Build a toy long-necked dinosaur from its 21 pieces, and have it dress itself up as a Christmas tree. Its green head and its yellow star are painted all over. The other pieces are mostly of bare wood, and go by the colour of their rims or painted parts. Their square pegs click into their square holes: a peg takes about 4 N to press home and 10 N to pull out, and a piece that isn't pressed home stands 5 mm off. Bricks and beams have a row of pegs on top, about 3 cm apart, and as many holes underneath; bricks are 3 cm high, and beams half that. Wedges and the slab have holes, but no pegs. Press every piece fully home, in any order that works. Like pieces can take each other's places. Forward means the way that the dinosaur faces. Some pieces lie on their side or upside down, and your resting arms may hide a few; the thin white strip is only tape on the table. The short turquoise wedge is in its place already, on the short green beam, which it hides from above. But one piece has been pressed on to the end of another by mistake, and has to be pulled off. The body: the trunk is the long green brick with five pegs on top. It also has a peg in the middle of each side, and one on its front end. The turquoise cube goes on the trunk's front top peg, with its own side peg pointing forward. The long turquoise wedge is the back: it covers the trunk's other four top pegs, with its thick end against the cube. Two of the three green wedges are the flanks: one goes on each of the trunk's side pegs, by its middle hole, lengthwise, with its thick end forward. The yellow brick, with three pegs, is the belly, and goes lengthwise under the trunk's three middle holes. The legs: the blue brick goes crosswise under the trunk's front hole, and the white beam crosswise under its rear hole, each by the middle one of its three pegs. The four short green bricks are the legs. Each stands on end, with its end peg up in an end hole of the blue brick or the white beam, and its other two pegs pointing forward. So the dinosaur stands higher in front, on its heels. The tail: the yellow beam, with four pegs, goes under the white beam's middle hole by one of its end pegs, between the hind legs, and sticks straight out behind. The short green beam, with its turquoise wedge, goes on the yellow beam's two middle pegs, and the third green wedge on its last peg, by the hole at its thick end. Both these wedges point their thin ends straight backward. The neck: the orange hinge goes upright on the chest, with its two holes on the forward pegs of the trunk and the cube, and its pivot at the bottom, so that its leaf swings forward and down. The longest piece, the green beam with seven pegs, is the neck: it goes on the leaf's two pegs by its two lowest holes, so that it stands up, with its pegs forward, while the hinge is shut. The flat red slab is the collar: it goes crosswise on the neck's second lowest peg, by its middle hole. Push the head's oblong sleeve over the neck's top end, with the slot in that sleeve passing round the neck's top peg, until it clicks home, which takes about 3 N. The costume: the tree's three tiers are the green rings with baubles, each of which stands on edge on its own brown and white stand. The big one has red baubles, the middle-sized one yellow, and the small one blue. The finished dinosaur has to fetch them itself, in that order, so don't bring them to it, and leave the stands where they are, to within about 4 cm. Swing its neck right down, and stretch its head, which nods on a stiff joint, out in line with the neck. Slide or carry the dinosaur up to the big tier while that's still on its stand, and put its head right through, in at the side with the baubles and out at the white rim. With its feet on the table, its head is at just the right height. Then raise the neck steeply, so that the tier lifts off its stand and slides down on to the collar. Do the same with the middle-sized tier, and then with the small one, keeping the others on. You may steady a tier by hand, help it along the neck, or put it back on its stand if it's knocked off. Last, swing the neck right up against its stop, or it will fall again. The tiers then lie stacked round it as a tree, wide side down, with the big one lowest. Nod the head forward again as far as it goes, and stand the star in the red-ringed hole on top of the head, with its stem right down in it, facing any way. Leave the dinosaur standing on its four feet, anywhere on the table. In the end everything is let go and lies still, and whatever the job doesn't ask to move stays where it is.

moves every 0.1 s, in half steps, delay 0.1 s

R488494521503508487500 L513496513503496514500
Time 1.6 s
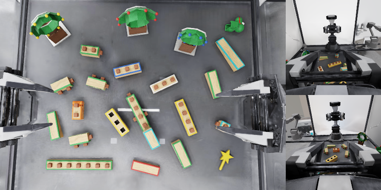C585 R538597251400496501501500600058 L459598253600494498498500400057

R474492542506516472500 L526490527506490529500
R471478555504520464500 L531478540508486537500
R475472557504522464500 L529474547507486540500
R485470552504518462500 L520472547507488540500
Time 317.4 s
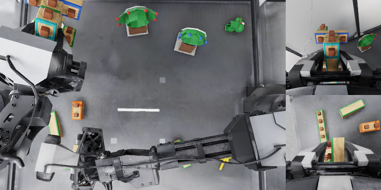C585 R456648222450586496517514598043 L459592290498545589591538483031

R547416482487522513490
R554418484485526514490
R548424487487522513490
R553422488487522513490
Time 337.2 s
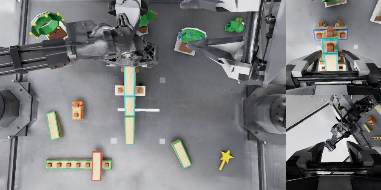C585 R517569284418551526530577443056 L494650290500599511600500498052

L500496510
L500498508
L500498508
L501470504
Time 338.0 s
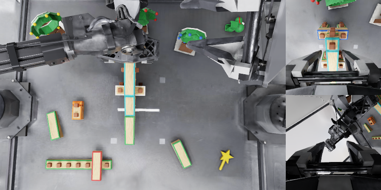C585 R517569284418551526530577443056 L494642291497599511600503500052

L503396493503502493500
L503422493503504493500
L498420492503504495500
L495412489503504495500
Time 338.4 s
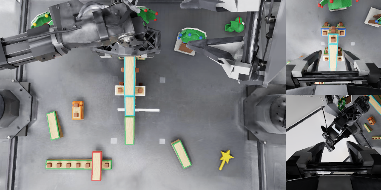C585 R517569284418551526530577443056 L493631291497599512600503501052

L493398485503506495500
L497424484503506495500
R491516498502496491500 L492424483503506495500
R487532495506492482500 L486414483501506496500
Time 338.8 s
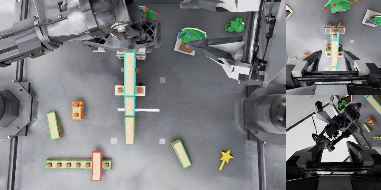C585 R517570284419552526531577444056 L492618291497599513600503501052

R482542494509490476500 L481402480501504496500
R486524493507494484500 L486428483501504494500
R486522491507492486500 L482430481501504494500
R481526490508490482500 L475422479501506496500
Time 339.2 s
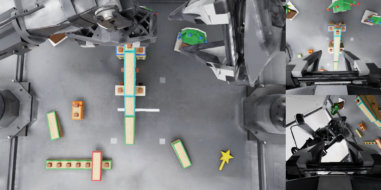C585 R515577283424561525542574447056 L489608290497599512600503501052

R479534490509488477500 L468406476501506496500
R486520491507492486500 L477430478501506494500
R486518491507492486500 L471434478501504494500
R484524491508490482500 L463432473501504496500
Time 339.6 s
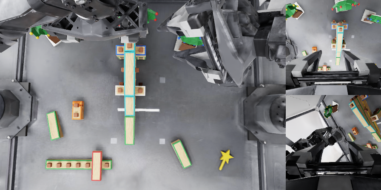C585 R512583283431569524554570453056 L484597288497599512600503501052

R481534490509490477500 L450420470501504496500
R486520491507492486500 L464438475501506494500
R486518491507492486500 L460448474501506494500
R486524491509490484500 L445452471501504496500
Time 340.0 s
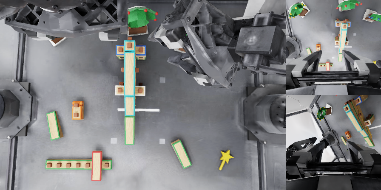C585 R510590282439576524564565458056 L477588285498599513600501501052

R481532490511488477500 L431448466
R479536486511488475500 L425478465
R477542489512486473500 L425508465
R481532490510488479500 L445518473
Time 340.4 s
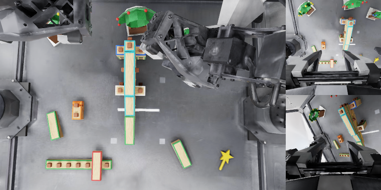C585 R506598281451583524577555467056 L464583281499599513600501501052

R484530491510490479500 L455536473
R482530492511490477500 L458554474
R481530490511490477500 L460558476
R481528490510490479500 L458562476
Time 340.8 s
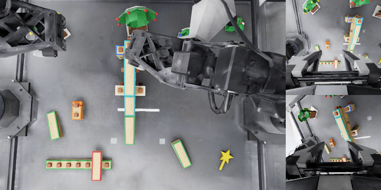C585 R503606280462589526586544475056 L456590278500599513600500501052

R483528489510490479500 L458566474
R482528492510488479500 L454572475
R488514492508492488500 L471550482
R486512493508492488500 L471552482496504501500
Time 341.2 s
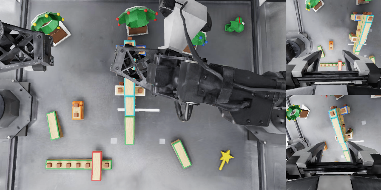C585 R501613279472592528592534481056 L449598276500599514600499500052

R484516493509492484500 L467562479
R480524492512490479500 L458572478
R488514492507492486500 L472552484
R484522491511490483500 L489530488
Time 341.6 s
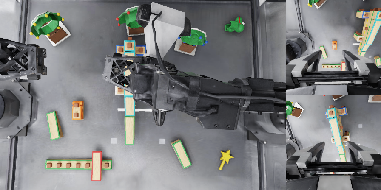C585 R498620278483593531597522488056 L442608274501599513600499500052

R478534493513488477500 L500516490
R482524492510492481500 L502512491
R486522491509492484500 L505510493
R487520495509492486500 L504510491
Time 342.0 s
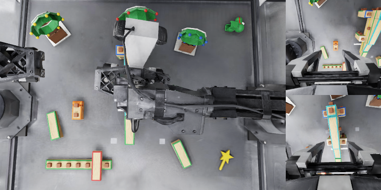C585 R495627278493594535599510494056 L441609273501599512600499500052

R487522497509492486500 L503508495
R491514498507494492500 L503506497
R496508499503498497500 L502504500
R496504501
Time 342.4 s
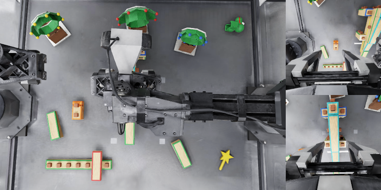C585 R493634278500593538600500499056 L442610273501599512600500499052

R497502505502500502500
R499504504504500499500
R501502504
R501502506
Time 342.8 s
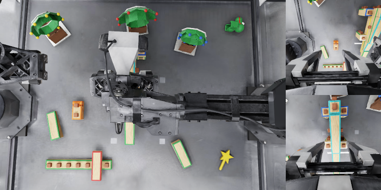C585 R492636278501592538600499499056 L442610273500599512600500499052

R503502505502498500500
R503500505
R503494505
R503490505
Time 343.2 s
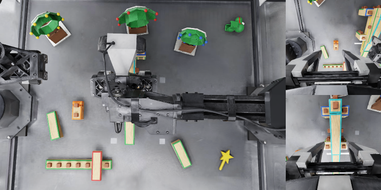C585 R492639278501592538600498501056 L442610273500599512600500499052

R503488505
R505486505
R503486503
R505486503
R502488502
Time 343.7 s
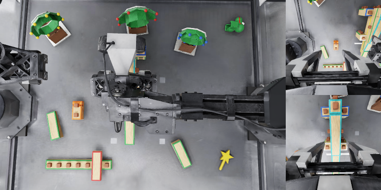C585 R492639279502592539600498501056 L442610273500599512600500499052

R502486500
R502488500
R500488500
R500492500
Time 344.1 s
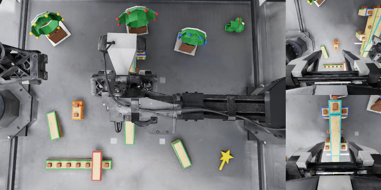C585 R493638279501592539600498501056 L442610273500599512600500499052

R502494500
R500496500
hold
hold
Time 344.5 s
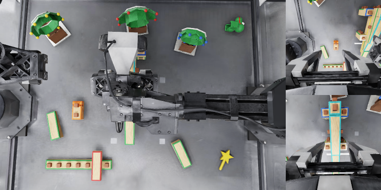C585 R493637279501592539600499501056 L442610273500599512600500499052

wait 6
R501506506
R500512510502502500500
R499512515
R499516515
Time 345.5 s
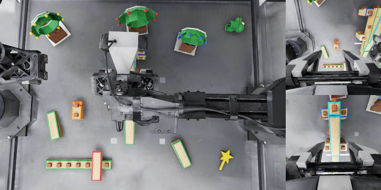C585 R493638280501592539600499500056 L442610273500599512600500499052

R498520511
R498524511
R498526509
R498526509
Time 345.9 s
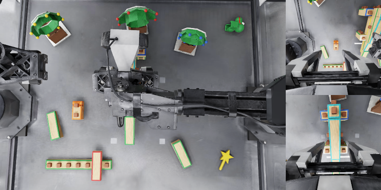C585 R493641282501592540600499499056 L442610273500599512600500499052

R498528511
R500524508
R499524506
R499526506
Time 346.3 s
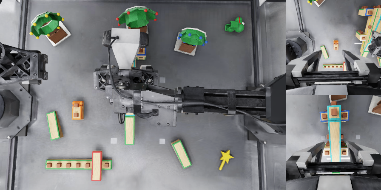C585 R493642283500592540600500499056 L442610273500599512600500499052

R499526506
R499528506
R499530506
R499530506
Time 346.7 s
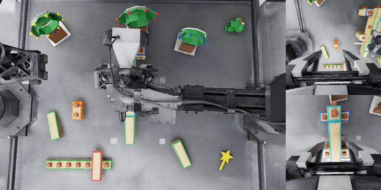C585 R493644284500592540600501499056 L442610273500599512600500499052

R499526504
R498524500
R500522498
R498520500
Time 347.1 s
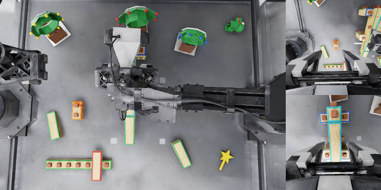C585 R493645285500592540600500499056 L442610273500599512600500499052

R500516500
R500510500
R498504500500500500460
R500502500500500500460
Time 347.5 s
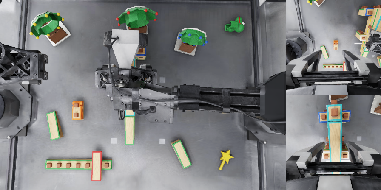C585 R493647285501592540600499499043 L442610273500599512600500499052

R500500502500500500460
R500500500500500500470
R500500500500500500470
R500500502500500500470
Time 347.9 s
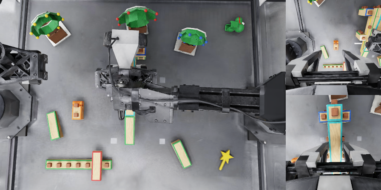C585 R493647285501592540600499499031 L442610273500599512600500499052

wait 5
R500470498
R500442498
R513422487
R524410476499502504490
R521418475497502507490
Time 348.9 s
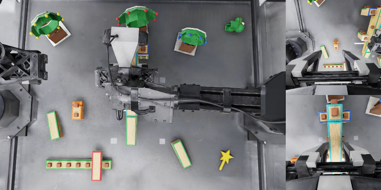C585 R496643284506592539600494497031 L442610273500599512600500499052

R533418464498502511490
R547426455496504511490
R561430450496504509490
R548442459495502507490
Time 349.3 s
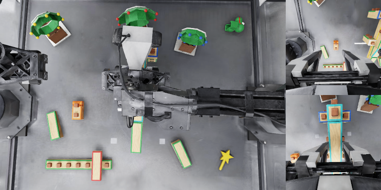C585 R503634279506593537600496494031 L442610273500599512600500499052

R551450460495504507490
R561452460495508507490
R570448456495508507490
R553454462497504507490
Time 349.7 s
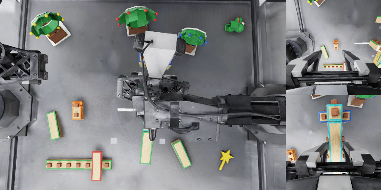C585 R513629273506594534599497489031 L442610273500599512600500499052

R555458463497506505490 L521514485496496501500
R566458465497508505490 L546526476494492499500
R578456463495512505490 L562536466493492497500
R557460471495508505490 L549524473495496497500
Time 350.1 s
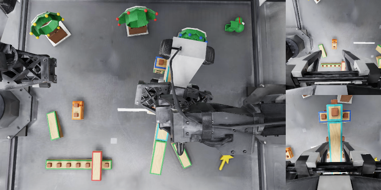C585 R523624268507594532599498483031 L447614269499600509600501503052

R559466481497510503490 L552522474495494495500
R570466491497516503490 L559524471493492495500
R583462496497520503490 L568528465493490495500
R561468497498516502490 L554518474495494495500
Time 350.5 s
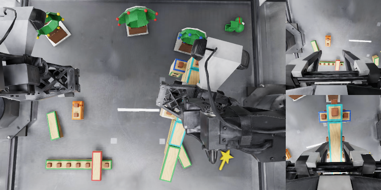C585 R533621266509595530597498476031 L455619265499600506600501507052

R559472508500518502490 L552518474495494495500
R567472518500524502490 L560522473493492495500
R578470528498528502490 L568528465493490495500
R558478520498520500490 L551518472495494495500
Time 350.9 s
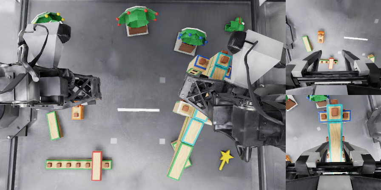C585 R546616268513595528592499462031 L466625259499600502599501512052

R558478520500522500490 L551518472495494495500
R564478521500524500490 L559522471493492495500
R575476527500528500490 L570526464492490493500
R556482521500522500490 L549514473494492493500
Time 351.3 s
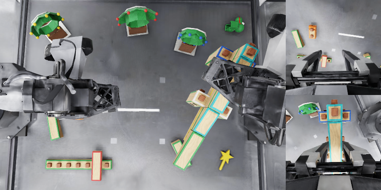C585 R555613272516595527587500451031 L474630255500600499599500516052

R549484528500522498490 L552514474494494493500
R549486538500524498490 L561518470492492493500
R558486549502530498490 L570526464491490496500
R542488534502520498490 L551514472495494495500
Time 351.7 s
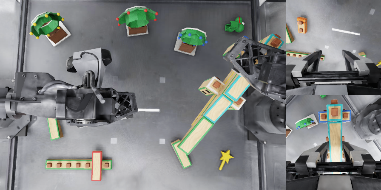C585 R566609279520595524577500436031 L485636249501600495598500521052

R534492542501518496490 L551512470494494493500
R530494555501520496490 L559514471492490493500
R534496572503528495490 L568522463490490494500
R523496556503522495490 L551510472494492493500
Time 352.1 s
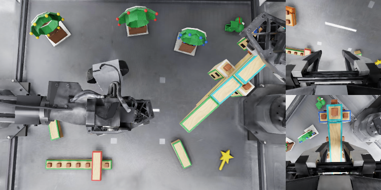C585 R573609288525594522567500426031 L494642244502600491597501526052

R512496557503518495490 L551510472494492493500
R504498567501516496490 L561510468492492493500
R507498580503522495490 L568518465492490493500
R506498566503518495490 L551508472494494493500
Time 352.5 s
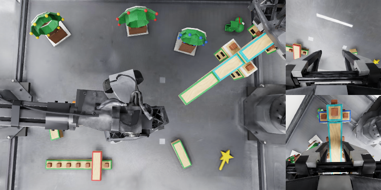C585 R576609297529594520559499419031 L501647240502599489595501530052

R504500565503516495490 L555502472492494492500
R499500572503514495490 L563502470492492492500
R502502584503518493490 L573506468492490492500
R504500565503514495490 L556500474494492493500
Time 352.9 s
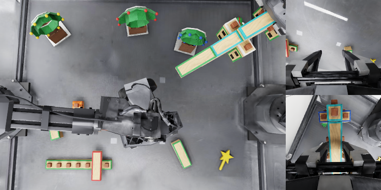C585 R578610311534592518547499412031 L513653235505599485594501535052

R500498537502506498490 L555498472492492493500
R495494513 L563504468492492493500
R493494506 L570510464492490492500
R493494504 L551498472494494493500
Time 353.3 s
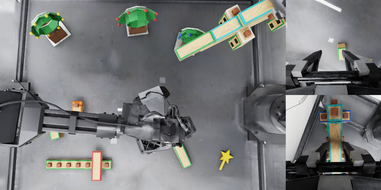C585 R579610315536592517544500410031 L522659230506598482592501539052

R493496504 L545498472492494493500
R495494503 L545502470492494492500
R496496501 L545504470492494492500
L534494476494496493500
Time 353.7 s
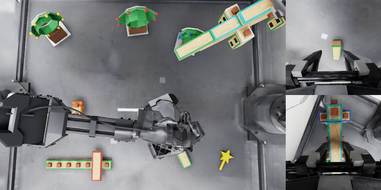C585 R578610315535592517545499411031 L528664226507598480591502542052

L524492480496496493500
L519490486496496493500
L518490488496498493500
L516486488496498493500
